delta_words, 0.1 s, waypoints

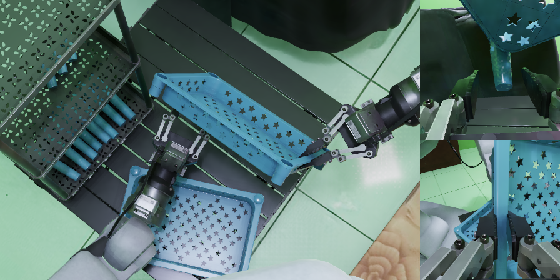R 146 1000 194, -81 44 -39, -45 -3 89, 12. L -20 1152 342, 42 5 91, 90 13 -42, 44. Camera 1334, 0 97 23, 100 0 0

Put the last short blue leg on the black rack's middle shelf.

R down 1 tipaway 0 close 12 L right 1 away 2 tipaway 0 close 44
